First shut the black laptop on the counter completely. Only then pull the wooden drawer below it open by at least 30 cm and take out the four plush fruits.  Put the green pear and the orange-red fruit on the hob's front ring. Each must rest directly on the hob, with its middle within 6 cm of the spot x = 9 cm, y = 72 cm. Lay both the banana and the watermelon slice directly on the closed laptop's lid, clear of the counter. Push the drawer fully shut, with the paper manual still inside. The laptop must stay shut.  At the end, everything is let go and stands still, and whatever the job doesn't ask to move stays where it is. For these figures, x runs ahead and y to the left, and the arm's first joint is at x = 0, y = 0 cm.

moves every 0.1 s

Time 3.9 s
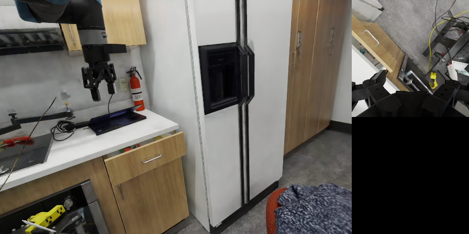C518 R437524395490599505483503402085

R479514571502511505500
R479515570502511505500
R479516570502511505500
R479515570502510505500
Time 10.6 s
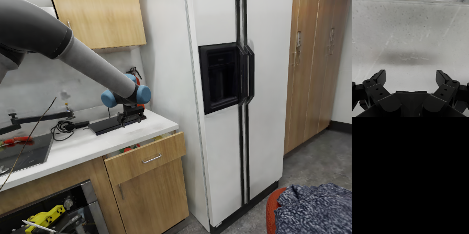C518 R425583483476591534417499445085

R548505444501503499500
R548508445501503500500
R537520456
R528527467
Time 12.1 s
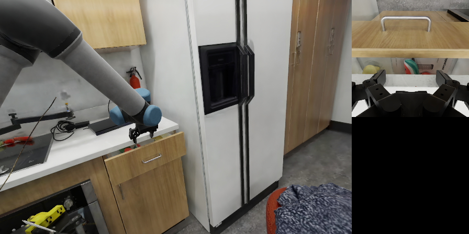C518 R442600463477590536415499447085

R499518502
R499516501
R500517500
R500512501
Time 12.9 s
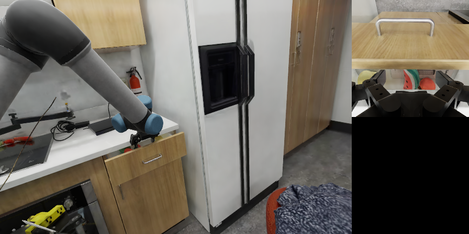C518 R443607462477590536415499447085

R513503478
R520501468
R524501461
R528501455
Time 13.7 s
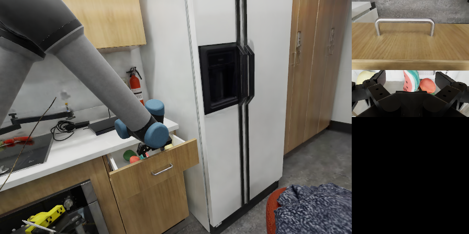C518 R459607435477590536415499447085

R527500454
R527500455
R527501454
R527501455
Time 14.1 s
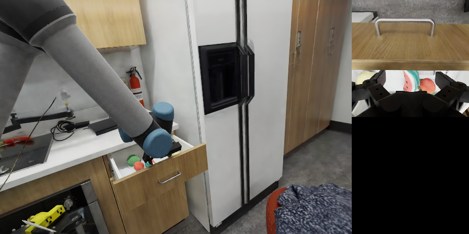C518 R469608419477590536415499447085

R527500454
R527500455
R527500454
R527501455
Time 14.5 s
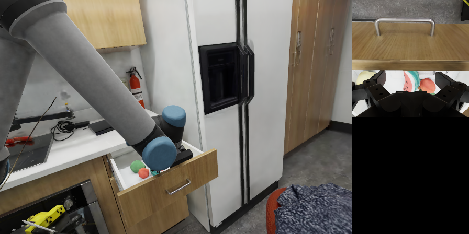C518 R479608403477590536415499447085

R527500455
R522501463
R517500470
R506490490
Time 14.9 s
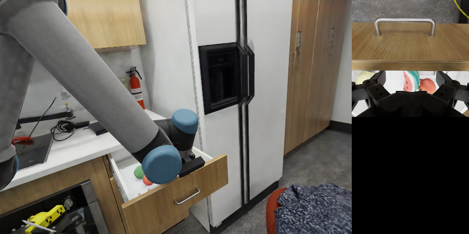C518 R486608391477590536415499447085

R498480504
R486470520
R480466526
R472464533
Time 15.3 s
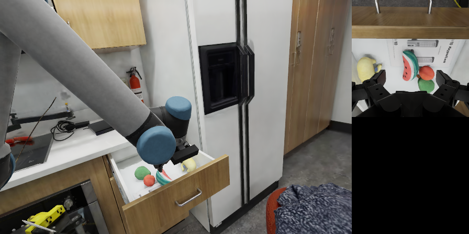C518 R481597397477590536415499447085

R468465536
R469470534
R473474530
R480480522
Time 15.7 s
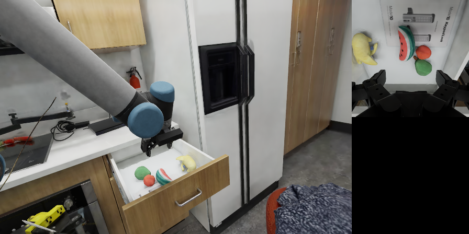C518 R470587408477591536415499447085

R485484518
R493491510
R498495505
R501497502
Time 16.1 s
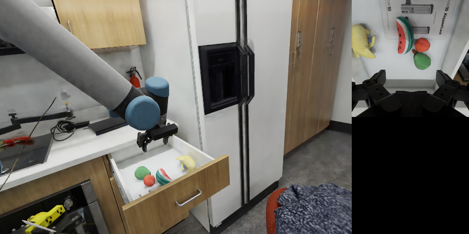C518 R467584412477591536415499447085

R501498502
R501498502
R501498501
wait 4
R501517502496499497489
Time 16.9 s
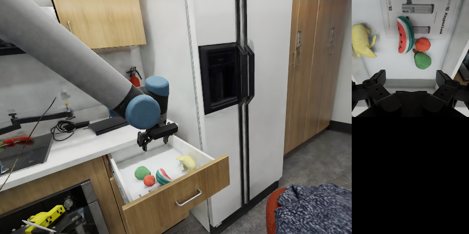C518 R468585412477591535415499447084

R502534503492498494489
R504557505487496491490
R505566505484496490500
R504565505485496491500
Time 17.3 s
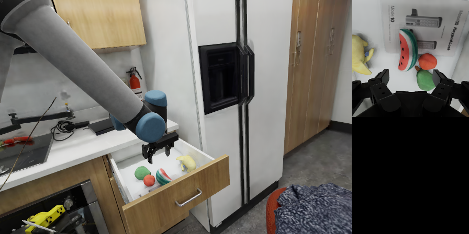C518 R469603414487597520417500443074

R503555503487496492500
R502532501493498496500
R501514500497499498500
R499502499
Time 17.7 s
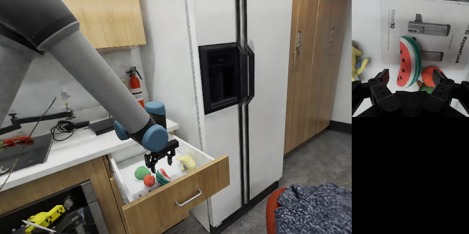C518 R470614415492599512419500441074

R499502499
R499502499
R499502499
R499502499
R500502499
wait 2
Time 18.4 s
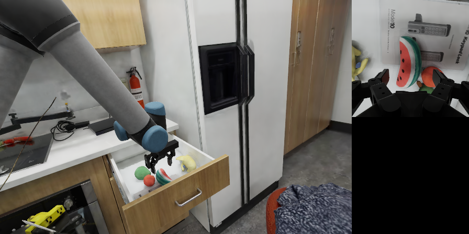C518 R470614415492599512419500441074

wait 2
R500514500
R500527500
R500533500
R501529500
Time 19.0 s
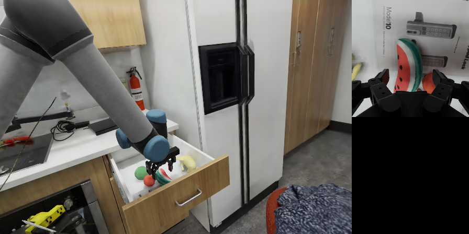C518 R470623414492599511419500441074

R501524500
R501521500
R501512501500500500460
R502506501500500500460
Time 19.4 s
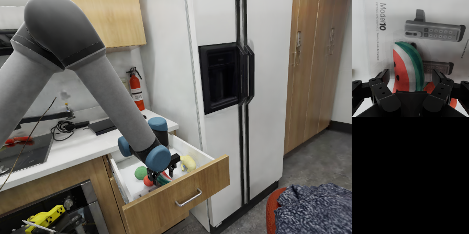C518 R469630414492599511419500441065

R502501501500500500460
R501501501500500500460
R501499501500500500460
R501498500500500500460
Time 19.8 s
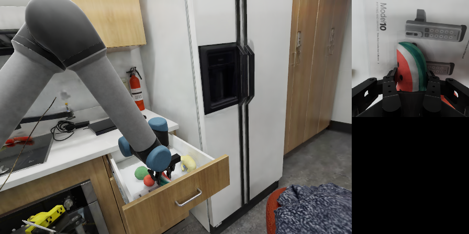C518 R469630414491599511419500441042

R501488500500500500460
R502477501500500500460
R502465501
R501461501
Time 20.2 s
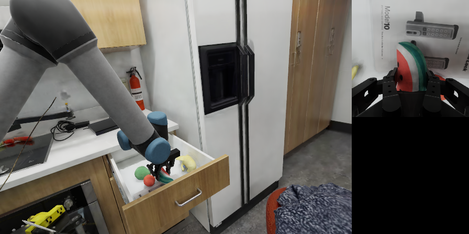C518 R470622414491599511419499441042

R501454500
R501450500
R501456501
R501466501
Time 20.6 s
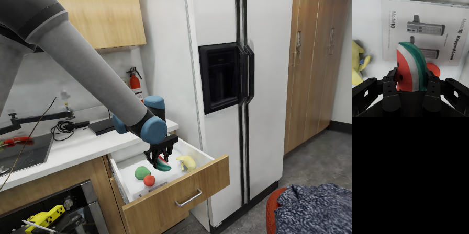C518 R469607414491599511419499441042

R501482501
R501490501
R502496501
R501497501
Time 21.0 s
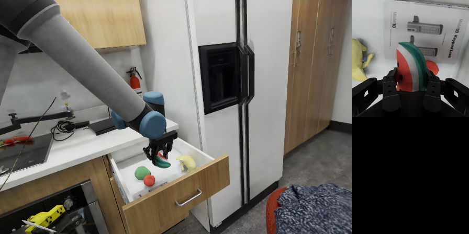C518 R470604414491599511419499441042

R501498501
hold
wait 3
R495483504
R490466507500499500490
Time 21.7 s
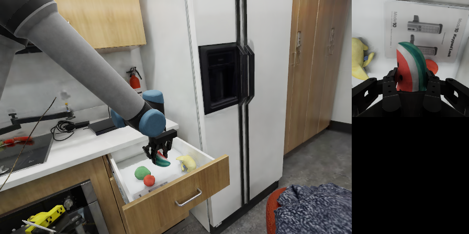C518 R469601415491599511419499441042

R481448516500497500490
R475443522500496500490
R467445532500496500490
R462451537500496499490
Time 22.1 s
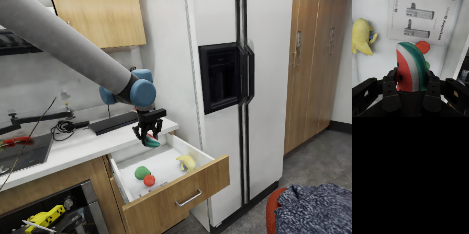C518 R459581424491599510422499438042

R457465545500496500490
R454474549500496500490
R452487553500497500490
R451494554500497500490
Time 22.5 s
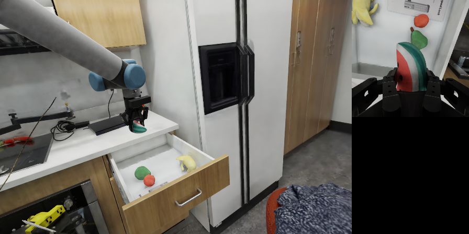C518 R442571441491599510425500434042

R451500555500497500490
R451500554500496501490
R450501554500497500490
R451501554499497500490
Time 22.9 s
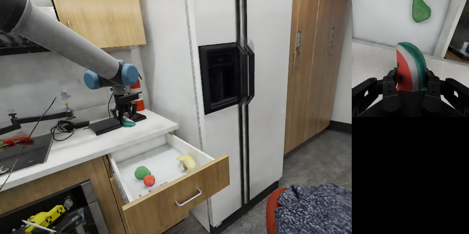C518 R424570461491599511428500431042

R450502555499497500490
R451502554499496501490
R450502554500497501490
R451501554500497500490
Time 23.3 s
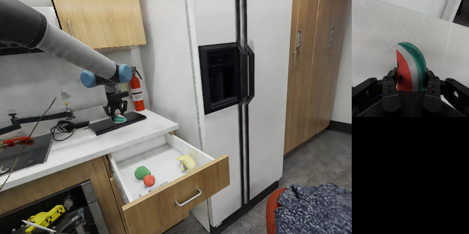C518 R407569481490599510430500428042

R451502553499497500490
R451502553499496500490
R451503554499497501490
R450504554499497501490
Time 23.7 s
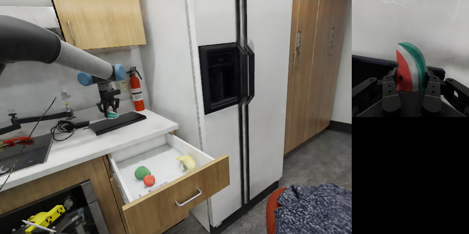C518 R389568501490599510434500425042

R451505553499497500490
R451507552499496500490
R461519542
R470530532
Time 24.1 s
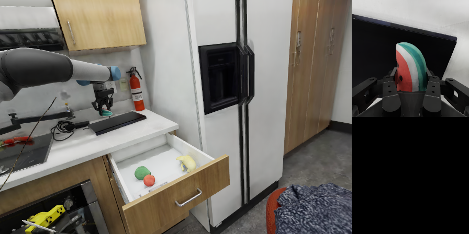C518 R373570518489599509436500423042

R484537515
R492534506
R499529499
R499525499
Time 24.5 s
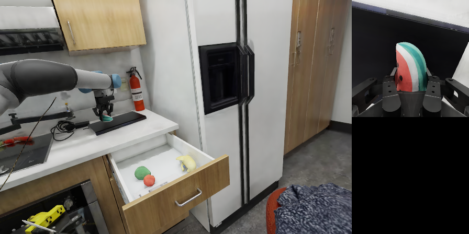C518 R370580521489599509436500423042

R499518499
R499513498
R499510498499499500522
R499509498499499500522
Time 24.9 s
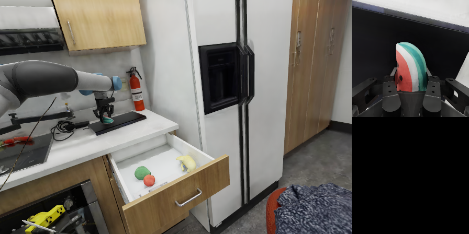C518 R370582521489599509437500423045

R499507499500499500522
R499506499500500500516
R499506499499500500505
R499503499
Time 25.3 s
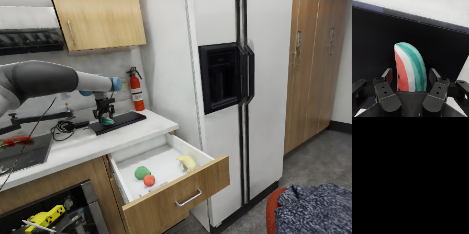C518 R370583521489599508437500422064

R499502500
hold
hold
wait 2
R501485499
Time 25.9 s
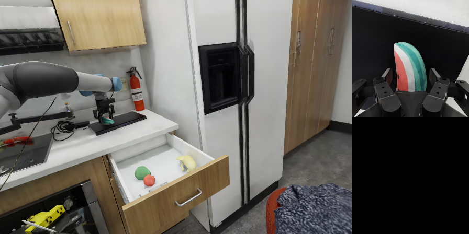C518 R370583521489599508437499422064

R502469498
R511454493501499500494
R520449489501499500494
R540466477502497500494
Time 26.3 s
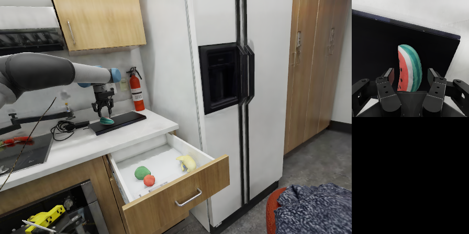C518 R374570518489599508438500421058

R554486469502496499500
R564502463503495499500
R563502464503496499500
R563503464503496499500
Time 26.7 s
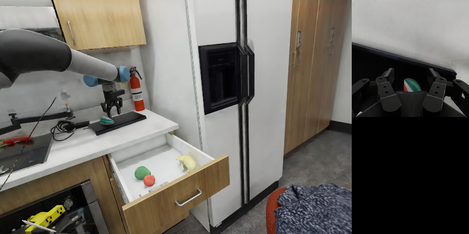C518 R396571505490599510443502418058

R562502464503495499500
R563503463503495499500
R563503463502495499500
R562503463502496499500
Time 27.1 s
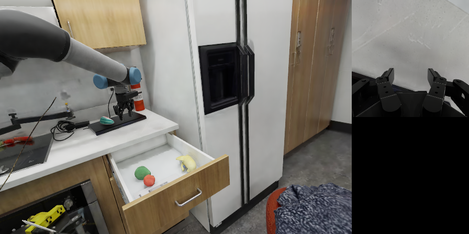C518 R418574492490599512448505415058

R562504464502495499500
R562504463503495499500
R562504463503495499500
R562504462503496499500
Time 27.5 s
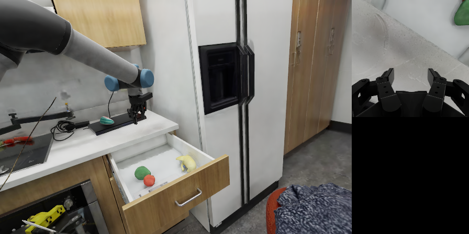C518 R440577479490599514454508412058

R562504463503496499500
R562504463503495498500
R562504463502495498500
R561508463502495498500
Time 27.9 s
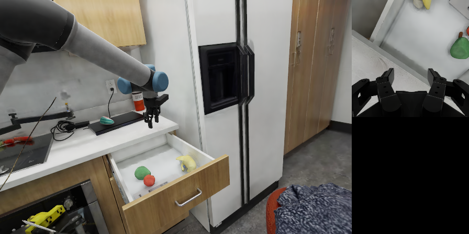C518 R462580466491598515460511409058

R560512462503495499500
R555523462503495499500
R550533463503495499500
R541546466502495499500
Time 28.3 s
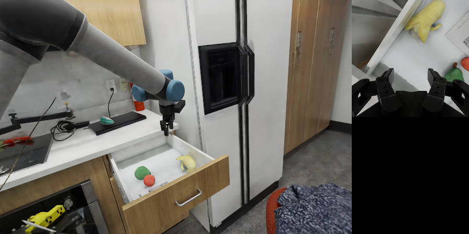C518 R482589453491598518466514407058

R534554468502494499500
R522553475502495499500
R515548480502496500500
R507528489
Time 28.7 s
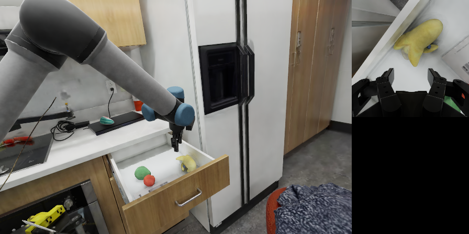C518 R490606445491598520472517405058

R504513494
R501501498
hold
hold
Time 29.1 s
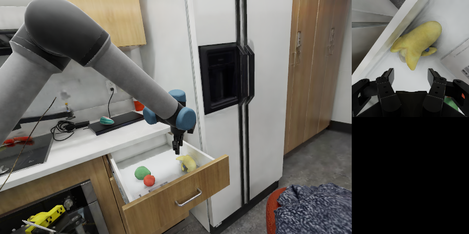C518 R490608444491597520472517405058

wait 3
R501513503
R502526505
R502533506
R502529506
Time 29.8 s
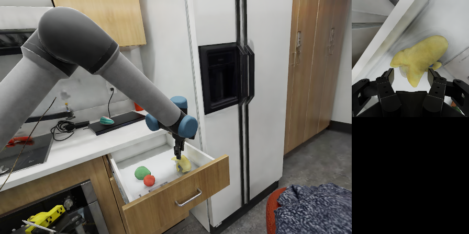C518 R491617445491597520472517405058

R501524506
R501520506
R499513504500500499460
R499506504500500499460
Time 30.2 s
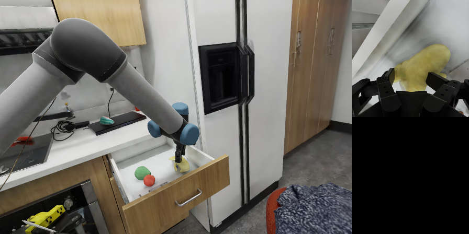C518 R491623446491597520472517406049

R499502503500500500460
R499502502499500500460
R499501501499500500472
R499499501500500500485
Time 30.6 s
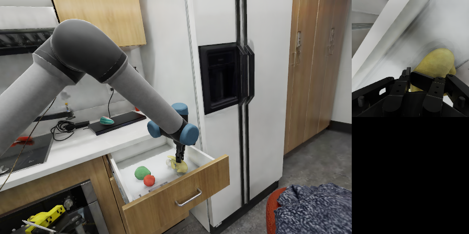C518 R491624446491598520472517405002

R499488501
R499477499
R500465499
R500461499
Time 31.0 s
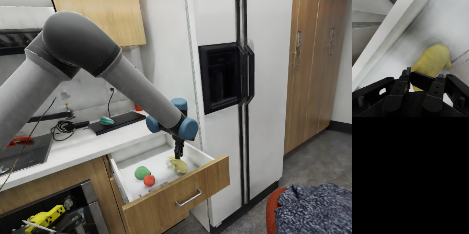C518 R491616446491597520472517405002

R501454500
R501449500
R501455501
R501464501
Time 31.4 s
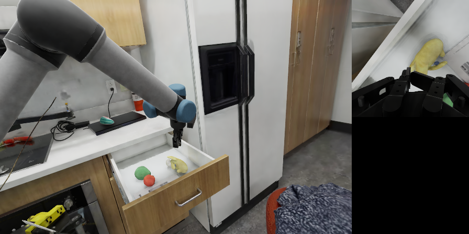C518 R490601445490598520472517405002

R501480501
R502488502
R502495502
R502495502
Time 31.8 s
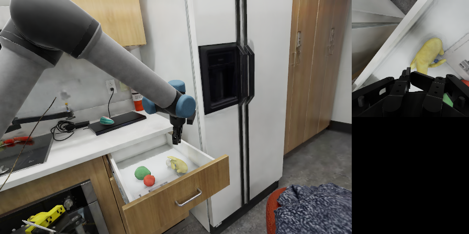C518 R491598445490598520472517405002

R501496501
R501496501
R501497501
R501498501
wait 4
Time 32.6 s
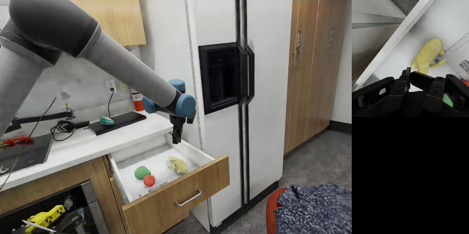C518 R491597446491597520472517405002

R500508494497506500540
R500517487494512500540
R500525482492517501540
R499528481493517501540
